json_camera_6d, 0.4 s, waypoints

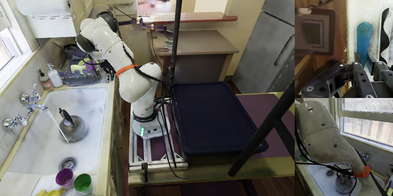R -304 -195 1452, 3 73 68, -100 4 0, 18. Camera 862, 0 -74 -67
{"arm": {"position": [-0.304, -0.195, 1.452], "rotation": [0.034, 0.682, -0.730, -0.999, 0.045, -0.004], "gripper": 0.018}}

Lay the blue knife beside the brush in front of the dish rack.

{"arm": {"position": [-0.309, -0.193, 1.448], "rotation": [0.030, 0.671, -0.741, -1.000, 0.023, -0.019], "gripper": 0.000}}
